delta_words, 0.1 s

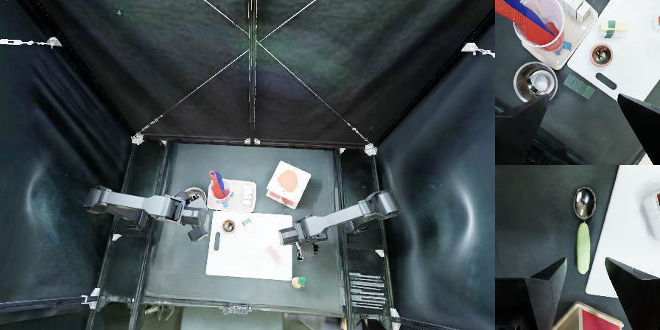R 205 1177 177, 1 100 0, -99 1 -10, 48. L -210 1054 237, 25 96 15, 51 0 -86, 86. Camera 1243, -1 92 40, 100 1 0

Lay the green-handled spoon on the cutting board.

R right 0 tipaway 0 L right 0 close 1
